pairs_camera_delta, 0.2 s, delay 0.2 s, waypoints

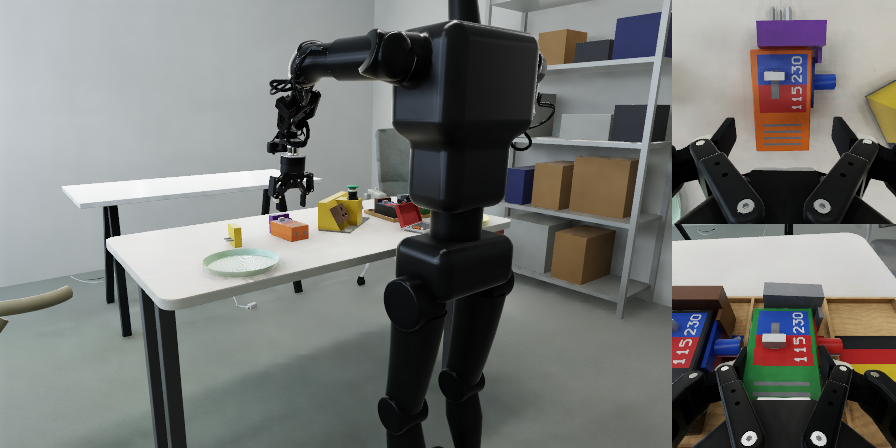R 294 -75 1731, -41 40 82, 86 -12 50, 69. L -136 -48 1396, -6 95 31, 77 -15 62, 85. Camera 369, 0 -97 -23

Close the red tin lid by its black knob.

R: position x=+1 y=-2 z=+0 rotation rx=+0.2 ry=+0.0 rz=+0.1 grip=+10 | L: position x=+1 y=+0 z=+0 rotation rx=-0.1 ry=+0.0 rz=-0.2 grip=+1
